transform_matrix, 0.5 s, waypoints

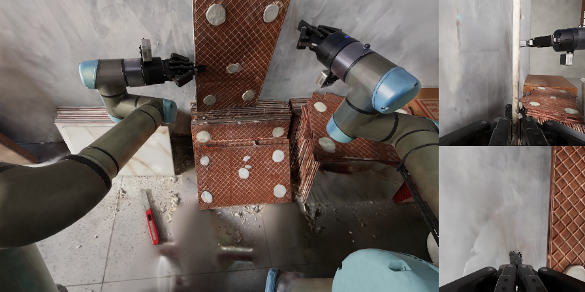R 680 -246 562, 95 29 -9, -29 96 0, 0. L 659 38 452, 19 -98 -8, -98 -19 0, 9. Camera 126 26 858, 52 -6 -85, -6 -100 3
right matrix: -0.086 -0.293 0.952 0.680 -0.028 0.956 0.292 -0.246 -0.996 -0.002 -0.091 0.562; gripper: 0.000
left matrix: 0.013 -0.981 0.191 0.659 -0.082 -0.192 -0.978 0.038 0.997 -0.003 -0.083 0.452; gripper: 0.009

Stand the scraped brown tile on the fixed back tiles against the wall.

right matrix: -0.083 -0.294 0.952 0.671 -0.030 0.956 0.292 -0.248 -0.996 -0.005 -0.088 0.564
left matrix: 0.039 -0.981 0.190 0.663 -0.084 -0.192 -0.978 0.042 0.996 0.022 -0.090 0.443; gripper: 0.000
